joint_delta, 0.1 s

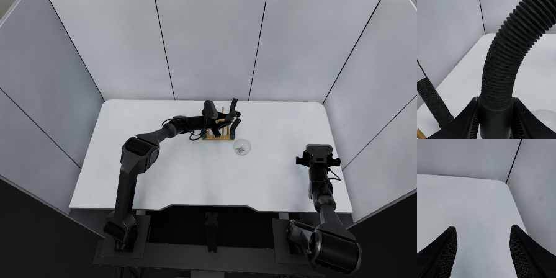R joints -18 62 -17 -11 -19 -8, 296 -388 218, 92 -19 -34, -13 -97 19, 46. L joints -23 130 -90 78 -41 -47, 467 -63 166, 35 -89 -30, -94 -33 -13, 28. Camera -196 -11 1059, 53 3 -85, 2 -100 -2

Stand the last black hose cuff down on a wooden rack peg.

R500500500500500500499 L599588353561376405489
